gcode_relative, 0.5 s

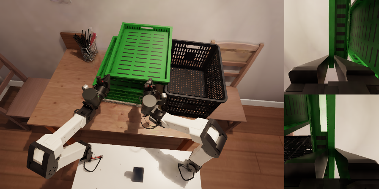R 352 -26 327, 100 -3 1, -1 1 100, 11. L 360 198 324, 98 -22 1, 1 -1 -100, 11. Camera -177 -16 1004, 54 3 -84, 8 -100 2

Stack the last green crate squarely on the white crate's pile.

T1 G91 G1 X7.7 Y66.2 Z-28.3 A-0.2 B-0.1 C-1.3 S0.0
T2 G91 G1 X12.1 Y64.1 Z-27.7 A0.0 B-0.1 C-1.2 S0.0
